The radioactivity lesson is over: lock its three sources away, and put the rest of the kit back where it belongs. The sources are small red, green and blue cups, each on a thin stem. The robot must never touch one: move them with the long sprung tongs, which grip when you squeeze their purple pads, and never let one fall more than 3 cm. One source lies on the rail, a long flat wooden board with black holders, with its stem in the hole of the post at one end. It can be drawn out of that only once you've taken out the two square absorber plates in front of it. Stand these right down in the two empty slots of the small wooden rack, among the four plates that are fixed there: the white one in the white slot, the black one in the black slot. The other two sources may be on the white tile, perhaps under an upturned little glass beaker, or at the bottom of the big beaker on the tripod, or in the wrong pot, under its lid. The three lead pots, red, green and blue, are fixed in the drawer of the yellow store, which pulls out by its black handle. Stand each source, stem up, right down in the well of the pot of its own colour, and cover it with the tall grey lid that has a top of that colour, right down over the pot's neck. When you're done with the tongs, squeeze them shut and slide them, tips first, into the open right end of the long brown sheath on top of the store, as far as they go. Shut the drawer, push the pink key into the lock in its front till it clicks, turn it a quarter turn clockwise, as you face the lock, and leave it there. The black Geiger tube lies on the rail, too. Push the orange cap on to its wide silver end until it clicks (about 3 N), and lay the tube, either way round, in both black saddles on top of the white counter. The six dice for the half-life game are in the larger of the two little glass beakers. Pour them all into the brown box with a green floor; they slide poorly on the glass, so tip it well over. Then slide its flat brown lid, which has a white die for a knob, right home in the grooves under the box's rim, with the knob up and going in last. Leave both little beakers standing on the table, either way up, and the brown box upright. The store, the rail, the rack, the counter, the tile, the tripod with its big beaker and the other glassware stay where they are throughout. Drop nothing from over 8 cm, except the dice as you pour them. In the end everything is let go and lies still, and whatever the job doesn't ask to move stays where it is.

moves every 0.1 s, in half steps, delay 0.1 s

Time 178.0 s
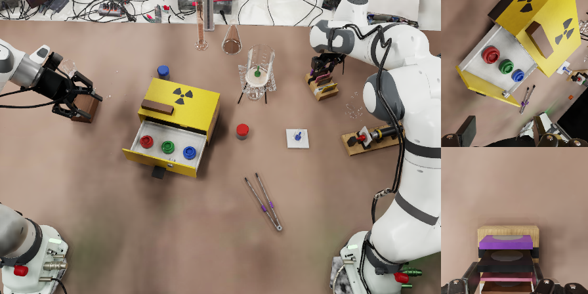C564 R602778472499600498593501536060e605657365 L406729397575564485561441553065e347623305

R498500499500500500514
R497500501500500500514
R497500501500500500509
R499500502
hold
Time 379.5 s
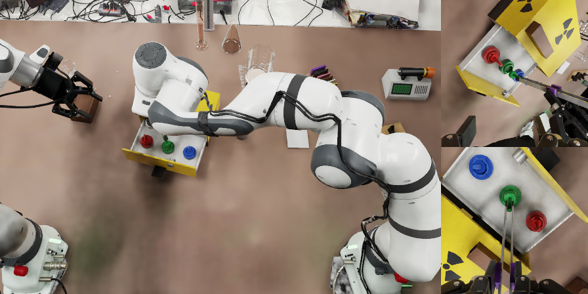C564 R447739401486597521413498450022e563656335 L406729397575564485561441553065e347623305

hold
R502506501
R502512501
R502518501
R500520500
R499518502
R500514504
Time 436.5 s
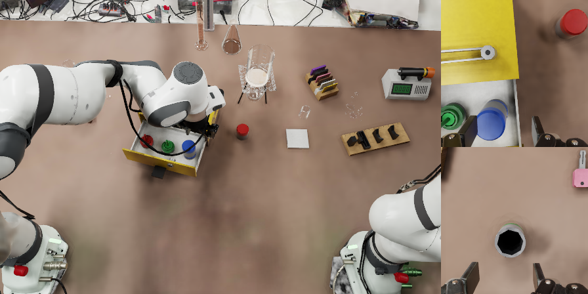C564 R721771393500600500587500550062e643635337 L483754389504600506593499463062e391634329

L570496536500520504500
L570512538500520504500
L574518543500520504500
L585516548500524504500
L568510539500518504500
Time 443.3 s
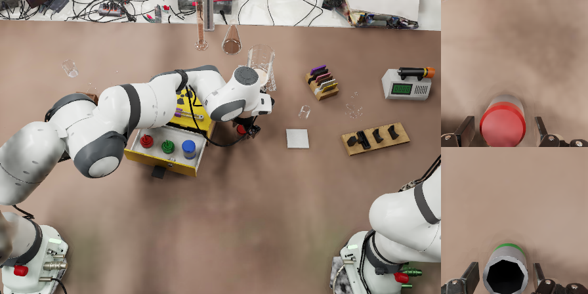C564 R719788398500600500587500550062e647643348 L521787410505600505572499430067e420681349

hold
L497496501
L497496501
L497498498
L498498496
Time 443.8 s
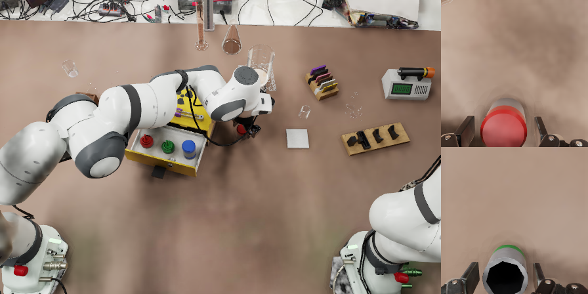C564 R719788398499600500587500550062e647643347 L522788411506600505571500429067e420682349

L498498496
L498498496
L498498496
L498498496
L498498496
L497498498
L497498498
L497498498
L497498498
L497498498
L497498498
R501500498498500499460 L497498498499500502460
R501500498498500499460 L498498496499500502460
R501500498498500499460 L498500496499500502460
R501500498498500499460 L498500496500500500460
R501500498498500499460 L498502499500500500460
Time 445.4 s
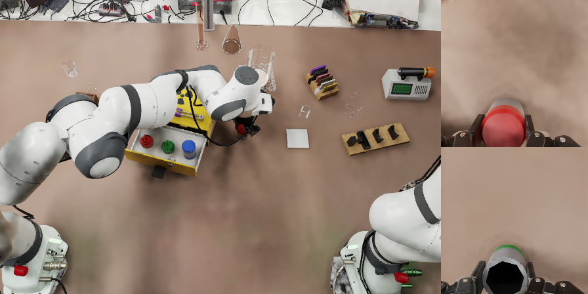C564 R719788398499600500587500550046e647643348 L521787411505600505571500429047e420682349

R501500498498500499460 L498500499500500500460
L500500500500500500460
hold
hold
hold
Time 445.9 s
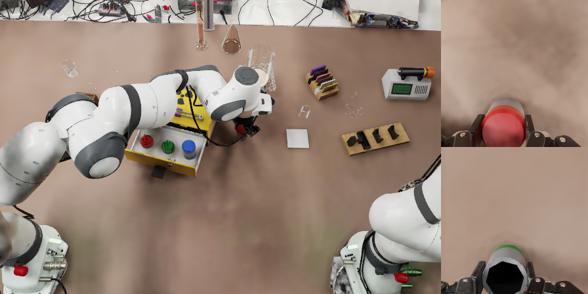C564 R719788398500600500586500550046e646643348 L521787411505600505571500429047e420681349

hold
R489458498497504501490 L496456500
R477414499494506501490 L491410499
R445408500489512502490 L479386496
R415410502484518506490 L465378492
R393428500481522507490 L453388488
R412456493487518506490 L457428489
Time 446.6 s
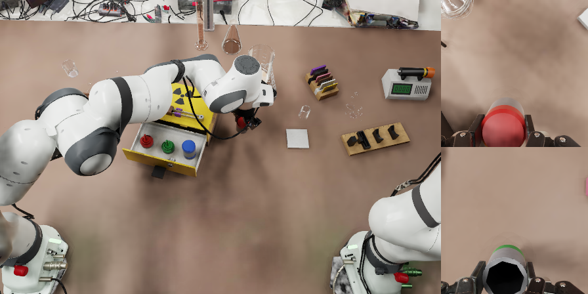C564 R714778399500600492589503545046e641640346 L520772411506600506571501429047e417673348

R412470486484518506490 L455438488
R410474480481520507490 L454438487
R402470479478524507490 L454428487
R422470485485518505490 L464442486
R417466489484518506490 L456438483
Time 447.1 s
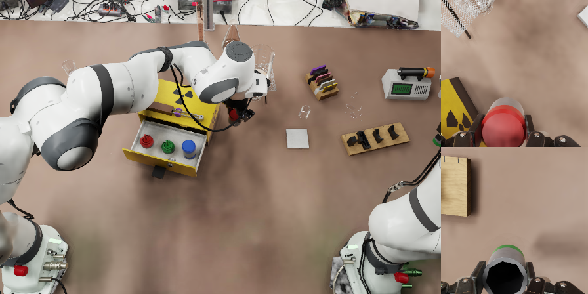C564 R699775399496598480594510532046e634637345 L513759410505600507571502430047e411660345

R413464487483520508490 L448438481
R403462485480524509490e488480471 L440434478
R426466490486518507490e494482472 L454448480495502497490
R423464493486518507490 L444452476495502497490
R418464494485520509490 L436460473495502497490
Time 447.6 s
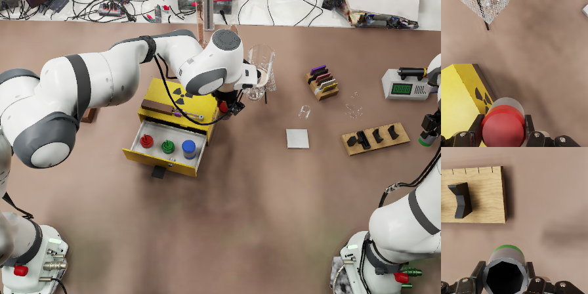C564 R685772398490595470597516519046e630636344 L503748410504600508571503430047e403649342

R404460493479524510490 L426462471493502496490
R423466498485518509490 L444470476494502494490
R418466502486518510490 L440476475495502492490
R411466502485520512490 L435482475497502493490
R397464500483526515490 L426488471497504493490
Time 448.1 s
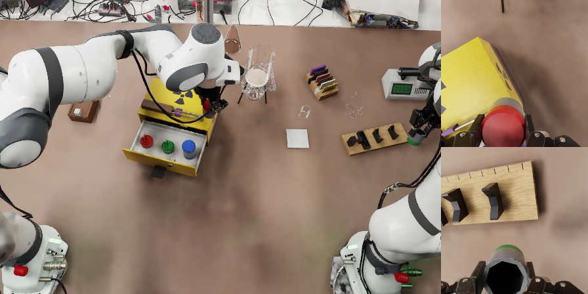C564 R672769397483590461598521505046e628635344 L490742407502600506572503430047e394640337

R417470503487520513490 L447490475497504493490
R416470505487520513490 L443490475497502493490
R409470505486524515490 L438490474498502492490
R397468505484526518490 L428492475498502492490
R419474507487520516490 L446492480498504492490
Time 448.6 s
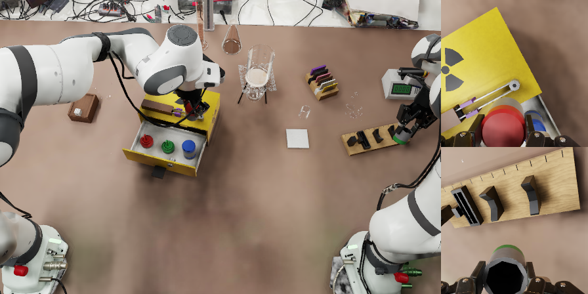C564 R657765397472584454596526490046e627636344 L476742404502600506572502430047e385633332

R417476506487520516490 L442490479500502493490
R412476507485524516490 L438490479500502493490
R399474506482526520490 L429490478500502493490
R421480508486520515490 L447490482500504493490
R418480509486520515490 L443494485500502493490
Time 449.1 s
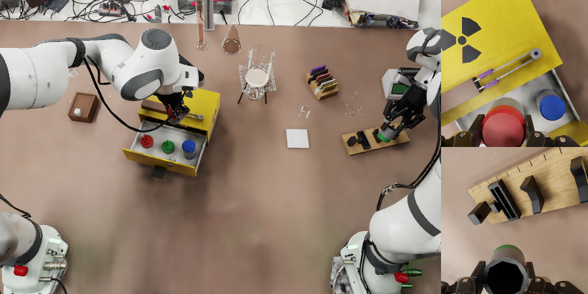C564 R643762396459577451591532475046e626636345 L461743401503600505572502430047e376628326

R414478508486522517490 L439500484500502493490
R399472508484526521490 L430508483500502493490
R422476507486520517490 L448504488502502494490
R419476507486520517490 L447512490502502494490
R412474507487522520490 L447518490502502494490
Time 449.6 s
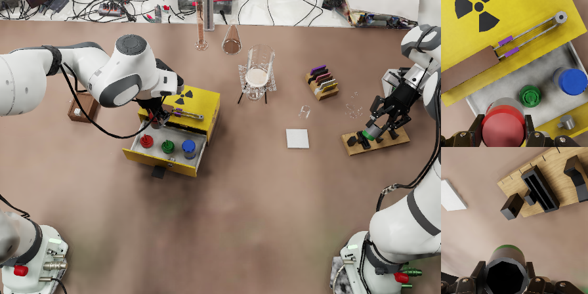C564 R629760397448569450585536461046e625637346 L447745398503600504572501430047e369625321

R397472507485526523490 L440526490502502494490
R420476505488520518490 L457518493503502492490
R418476502488520518490 L469526497503502492490
R409474501489522521490 L484532499503502492490
R393470500486526525490 L488544500502502494490
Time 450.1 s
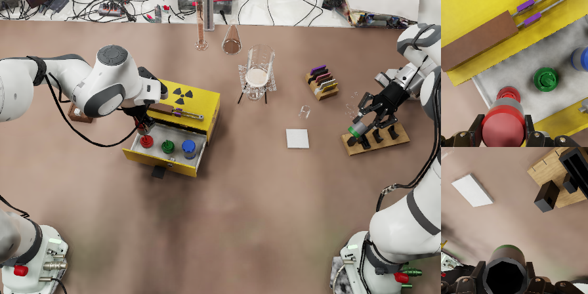C564 R616757398436560452576540448046e624637347 L436752396503600505572501430047e366624318

R417474496490520520490 L498532503502502494490
R415472495491520521490 L506518509502502494490
R408468498490522522490 L515504514502502494490
R396462499490526527490 L521498516500502496490
R417466496491520521490 L521496516
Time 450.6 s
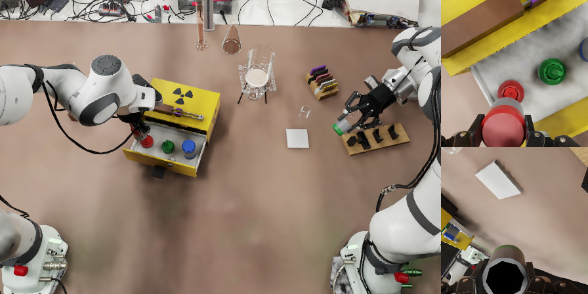C564 R601755399424549458564544437046e623637348 L432757394504600505572501430047e365624318

R415464495493522522490 L521496516
R410460496492524523490 L521496516
R397456497493528526490 L517498514
R389452495491528528490 L512502510
R387450494493530529490 L509504504
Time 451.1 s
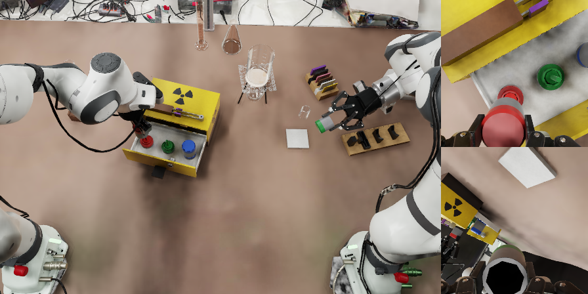C564 R586753400414537466549547427046e621637348 L434756396506600505571500430047e366624319

R388448492493530529490 L504504500
R390448493494530527490
R393448492496530528490
R393450495497530527490 L498496499
R423458493500522519490 L498496499
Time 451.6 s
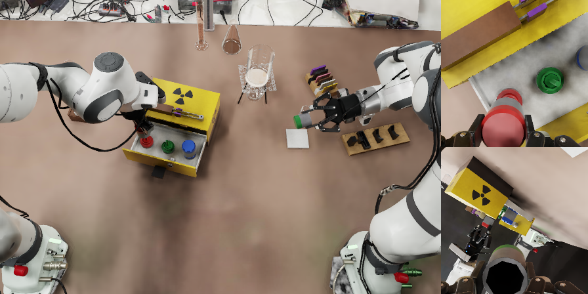C564 R567749400404519479528549417046e619637347 L435757396505600505571500430047e367624320

R426460493502522518490 L498496499
R421458497504526519490 L498496496
R408456498505530525490 L498498496
R429464492505522518490 L498498496
R427464491505522518490 L498498496
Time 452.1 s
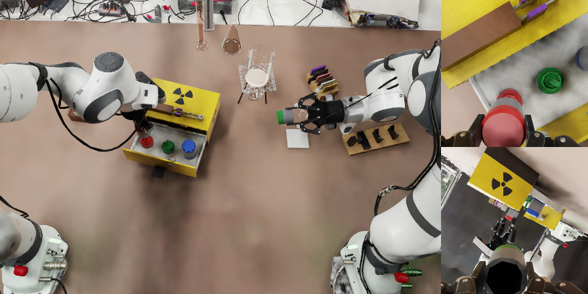C564 R552745401400506492510549413046e616637346 L435757396505600505571500430047e367624320

R424462496506524520490 L497498498
R417458499506526520490 L497498498
R432464494505520518490 L497498498
R441466492506518516490 L497498498
R452468497505518515490 L497498498
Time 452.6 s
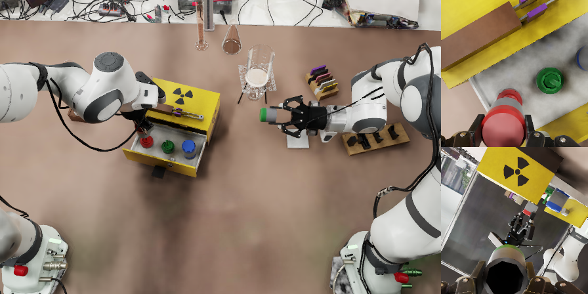C564 R538742400400495503495549413046e612637346 L435757396505600505571500430047e367624320

R455468499505518515490 L497498498
R462470497505516515490 L497498498
R466472497506514513490 L498498496
R473474497506512513490 L498498496
R477476499505512510490
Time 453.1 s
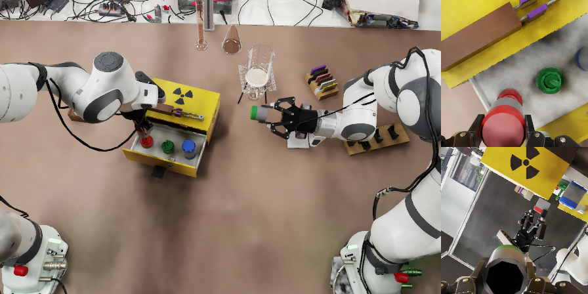C564 R531740401401489511485549414046e610637346 L435757396506600505571500430047e367624320

R477478499505512510490
R477480499505512510490
R478480498505510510490
R483482496503508509490
R489482498505508508490
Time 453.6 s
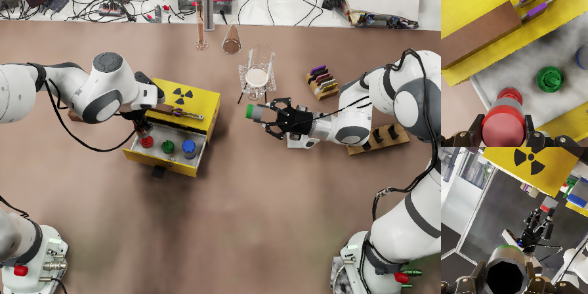C564 R527739401402486514481548415046e608637346 L435757396506600505571500430047e366624319

R494482498506506506490
R496482500506506506490
R497482498504506505490
R497482498504506505490
R497484498504504505490
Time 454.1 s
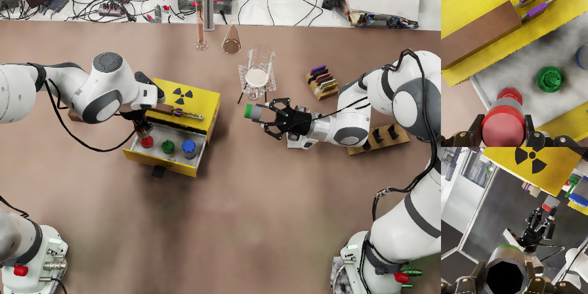C564 R526739401402485515479548415046e608638346 L435757396506600505571500430047e366624319

R499486497
R503490499
R506492502
R506494502
R504494500
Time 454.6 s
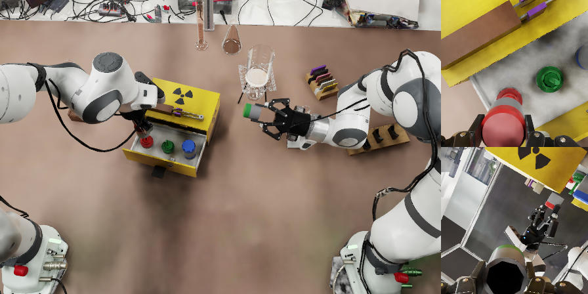C564 R526737400403483516477549416046e608638346 L435757396506600505571500430047e366624319

R501496498
R499496497
R499496497
R499496497
hold
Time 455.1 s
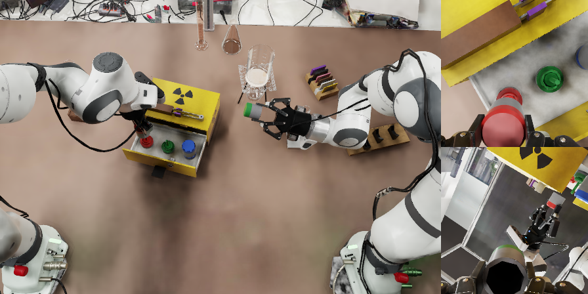C564 R526737401403482517476549416046e608637346 L435757396505600505571500430047e366624319

hold
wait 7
L500516500
L500532500
L500546500
L501556503
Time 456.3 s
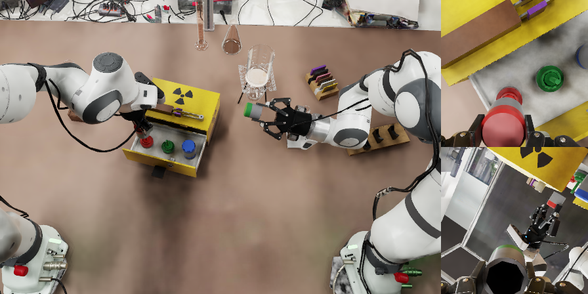C564 R526737400403482517476549416046e608637346 L435757396505600505571500430047e367624320

L504556505
L503552507
L503540507
L503534507
L502530508
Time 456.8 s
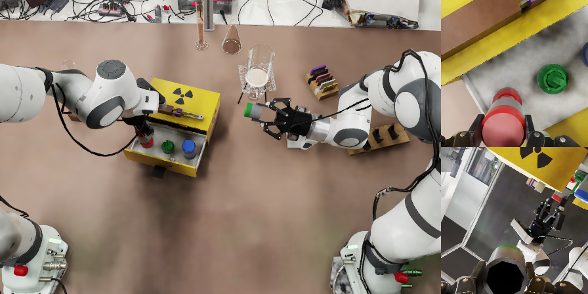C564 R526737400403483517477550416046e608637346 L435764395505600504571499430047e370626324

L502530508
L500532507
L500530507
L500526507
L500522507
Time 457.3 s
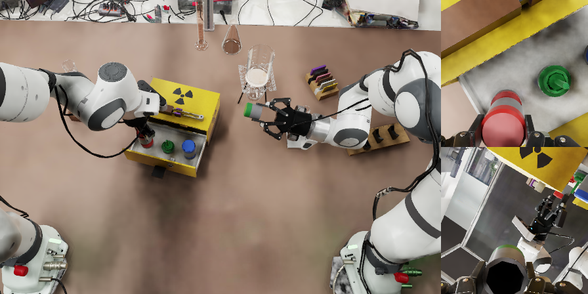C564 R526737400403483517477549416046e608637346 L435767395505600504571499430047e371626325

L500516507
L500514507
L500514507
L500514507
L498514506
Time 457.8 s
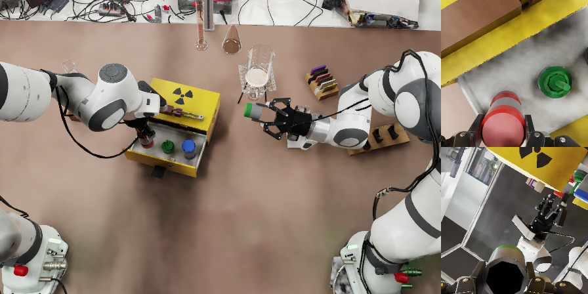C564 R526737400403483517477549416046e608637346 L435768396505600504571499430047e372627326

L497512505
L495506504
L495502504
L496498502
L496496502
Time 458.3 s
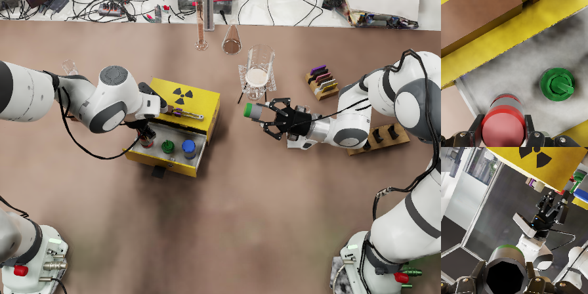C564 R526737400403483517477549416046e608637346 L435770396506600505571499430047e373627327

L497496501
L498496499
L500496500
L501496498
L501496498
L501496498
L501496498
L500496500
L498496499
L498496499
L498496499
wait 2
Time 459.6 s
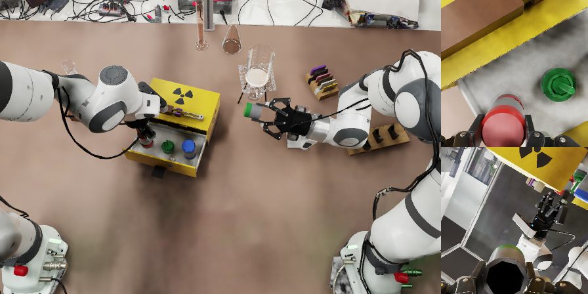C564 R526737400403483517477549416046e608637346 L435770396506600505571500430047e372627327

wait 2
L497502498
L497506498
L498508499
L500512500
L502514501
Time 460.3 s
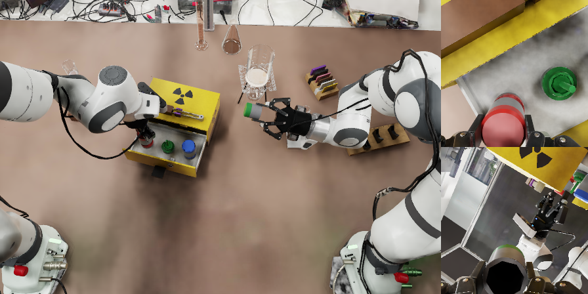C564 R526737400403483517477549416046e608637346 L435770396505600505571500430047e372627327

L503514502
L505512503
L507512504
L506510506
L506510506
L506510506
L504510505
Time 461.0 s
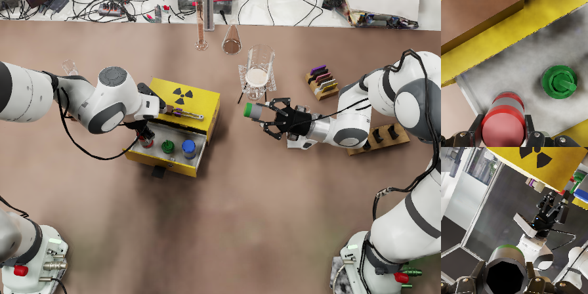C564 R526737400403483517477549416046e608637346 L434770396505600505571500430047e372627327

L503510502
L503508502
L501504503
L501500503
hold
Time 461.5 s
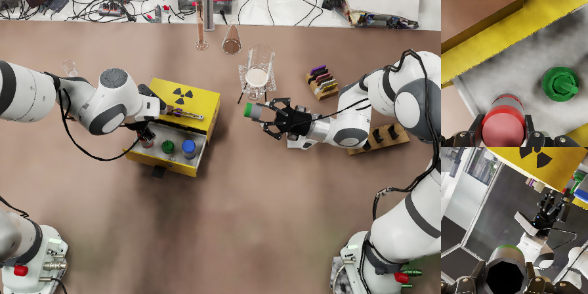C564 R526737400403483517477549416046e608637346 L435772396506600505571500430047e373628328

L501498503
L501498503
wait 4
L500502500
L498504499
L498504499500502500515
L498502499500502500515
L498502499500502500515
